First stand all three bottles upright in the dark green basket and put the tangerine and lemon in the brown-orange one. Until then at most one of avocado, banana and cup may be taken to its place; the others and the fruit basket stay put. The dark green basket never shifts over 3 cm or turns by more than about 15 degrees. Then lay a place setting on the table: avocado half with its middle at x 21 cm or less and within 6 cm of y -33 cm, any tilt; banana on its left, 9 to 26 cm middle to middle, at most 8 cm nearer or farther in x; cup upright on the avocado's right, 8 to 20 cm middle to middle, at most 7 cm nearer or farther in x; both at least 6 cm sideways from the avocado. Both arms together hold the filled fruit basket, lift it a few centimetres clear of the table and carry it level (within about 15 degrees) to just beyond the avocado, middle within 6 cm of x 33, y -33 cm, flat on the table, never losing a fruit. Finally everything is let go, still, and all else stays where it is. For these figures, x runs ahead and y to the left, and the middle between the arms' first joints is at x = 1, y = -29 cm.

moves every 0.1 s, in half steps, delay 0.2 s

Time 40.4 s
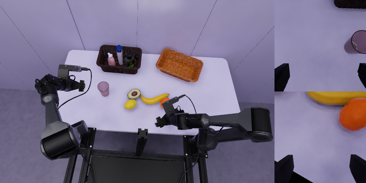C562 R544712325481590538589500545085 L424684360505588547600499491099

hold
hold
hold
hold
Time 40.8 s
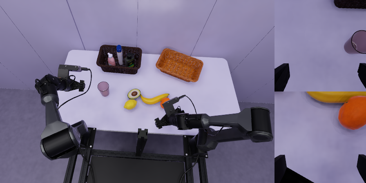C562 R545712324481591538589500545099 L424684360505588547600499491099

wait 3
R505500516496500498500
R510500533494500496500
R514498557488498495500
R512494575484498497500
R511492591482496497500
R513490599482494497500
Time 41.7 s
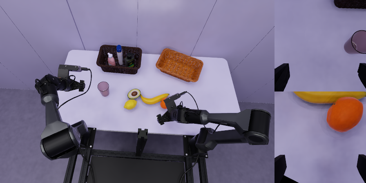C562 R550713331487593534590497543099 L424684360505588547600499491099

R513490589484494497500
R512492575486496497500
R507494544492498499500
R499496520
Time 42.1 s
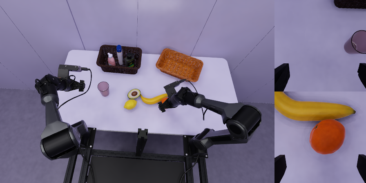C562 R552712345489597523589499545099 L424684360505588547600499491099

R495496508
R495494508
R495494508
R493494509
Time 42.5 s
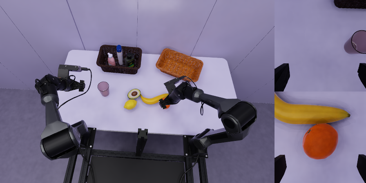C562 R554712348491598519589499546099 L424684360505588547600499491099

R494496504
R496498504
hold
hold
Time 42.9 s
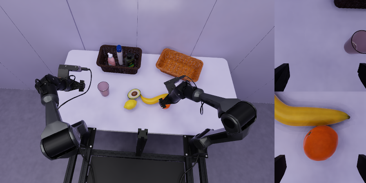C562 R553712349490598520589500545099 L424684360505588547600499491099

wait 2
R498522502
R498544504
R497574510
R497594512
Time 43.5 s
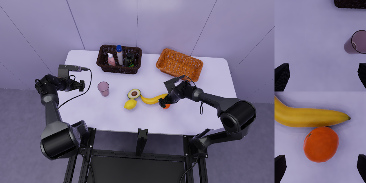C562 R553713349490597520589500545099 L424684360505588547600499491099

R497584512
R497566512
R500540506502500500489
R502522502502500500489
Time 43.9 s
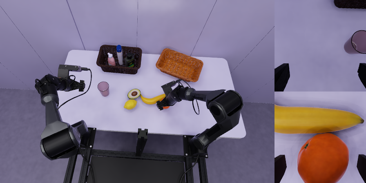C562 R552727351490598519589501545099 L424684360505588547600499491099

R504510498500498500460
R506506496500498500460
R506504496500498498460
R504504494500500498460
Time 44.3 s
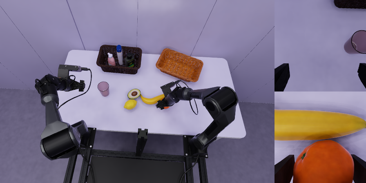C562 R551730353489597520589501545070 L424684360505588547600499491099

R503504492498500500460
R504504494498500498460
R504504494
R502492474
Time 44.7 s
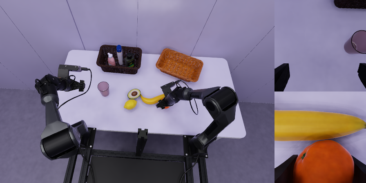C562 R551730353489597520590501545064 L424684360505588547600499491099

R501480454
R502454452
R499430464
R499444482
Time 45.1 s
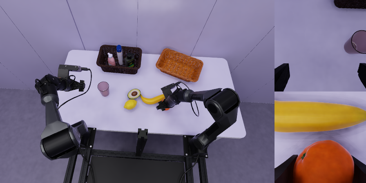C562 R551729349489597520590501544064 L424684360505588547600499491099

R497468492
R494484500
R490486505
R490486505
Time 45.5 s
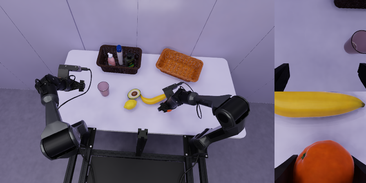C562 R553722345491598519590500544064 L424684360505588547600499491099

R492486507
R494490504
R496494502
hold
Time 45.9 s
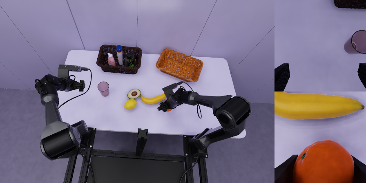C562 R552721345491598519590500544064 L424684360505588547600499491099

hold
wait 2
R506490532502506502490
R515480563506510504490
R526468608508520503490
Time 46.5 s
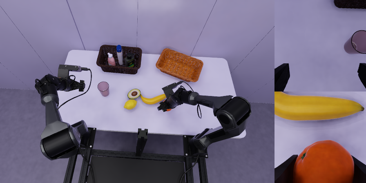C562 R552720346490598520590500544064 L424684360505588547600499491099

R536462636508526503490
R541458649508530501490
R543458653508530501490
R543462653508530501490
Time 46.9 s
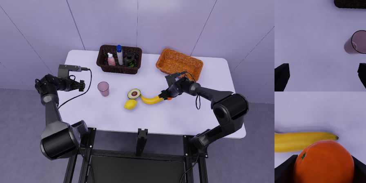C562 R554714364490596527594501534064 L424684360505588547600499491099

R543464653508532501490
R544474655508532501490
R546486657508534501490
R547518653508532501490
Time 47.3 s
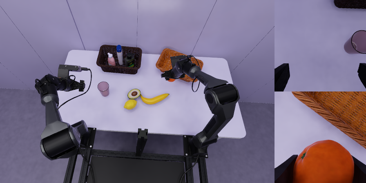C562 R560706391493594534598500518064 L424684360505588547600499491099

R547546649508530499490
R543586619506522498490
R537610594504518496490
R526600558502510498490
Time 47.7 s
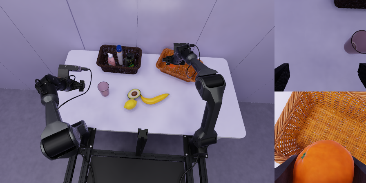C562 R565709417498592540600502501064 L424684360505588547600499491099

R519576539504506498490
R514546525506502498490
R511528519506502498490
R511514515506502500490
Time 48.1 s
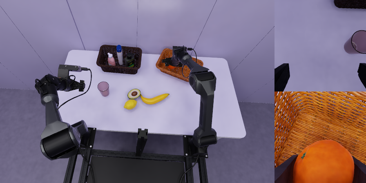C562 R568726425501592539600501496064 L424684360505588547600499491099

R511506513
R511504511
R513504509
R511504507
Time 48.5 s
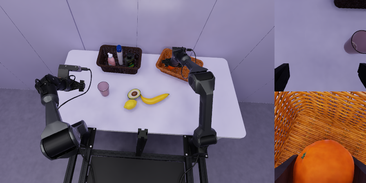C562 R568728426501592540600501496064 L424684360505588547600499491099

R511504507
R508504505
R506504504
R504502502
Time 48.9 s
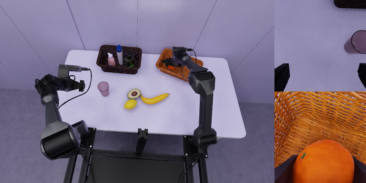C562 R569728427501591541600501495064 L424684360505588547600499491099

hold
hold
hold
R500500500500500500533
R500500500500500500533
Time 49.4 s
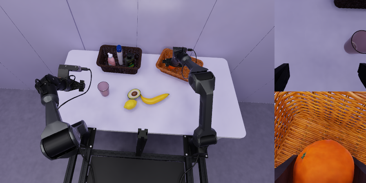C562 R569728428502591541600501495064 L424684360505588547600499491099

R500500500500500500526
R500500500500500500507
hold
hold
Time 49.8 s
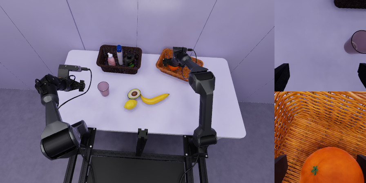C562 R569728428502591541600501495095 L424684360505588547600499491099

hold
R496472496500496500500
R491444491500492500500
R467420464496470498500
R441408438494448500500
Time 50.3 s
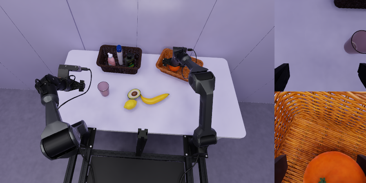C562 R569727427502591541600500496096 L424684360505588547600499491099

R415428410490422499500
R394456390488406499500
R385484378486398497500
R384496374488396497500
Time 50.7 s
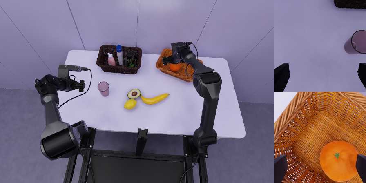C562 R562713420491592539597499525096 L424684360505588547600499491099

R386502374488396495500
R388502374490396495500
R388504374492396495500
R390504372492396495500
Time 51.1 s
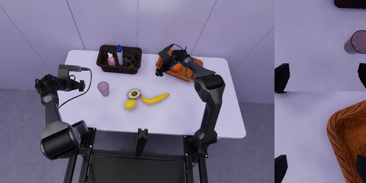C562 R545712401475594523567500574096 L424684360505588547600499491099

R392504372493396492500
R394504371493398492500
R396504369493398492500
R398504369495398492500
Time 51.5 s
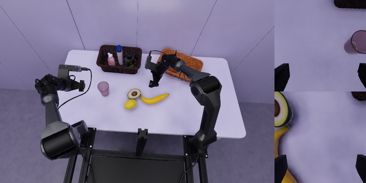C562 R528712384471596504515500599096 L424684360505588547600499491099

R401504377495400492500
R407506381497402490500
R429506403497420492500
R448506422499436492500
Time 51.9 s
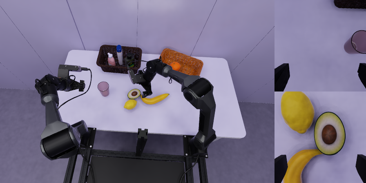C562 R511712365476596489460501592096 L424684360505588547600499491099

R472506452498462494500
R490504473498480496500
R501504484496492496500
R503502486496496496500
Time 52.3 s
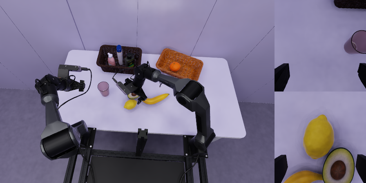C562 R501713355483597483433501574096 L424684360505588547600499491099

R503502486496496496500
R503502486496496498500
R501502488
R501502492
